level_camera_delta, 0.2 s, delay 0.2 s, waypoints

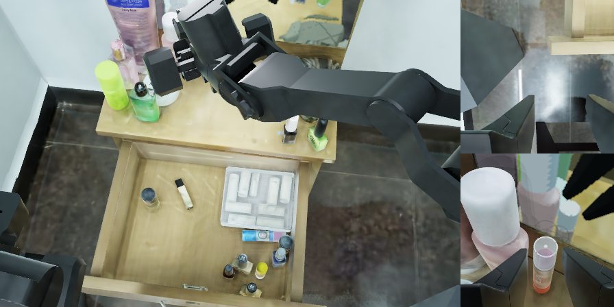R -50 609 482, -33 55 77, 92 -1 40, 22. L -248 584 113, 1 99 14, 99 1 -13, 32. Camera 684, 0 90 43, 100 0 0

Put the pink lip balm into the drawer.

R498504505500500500501 L499500500499500500501
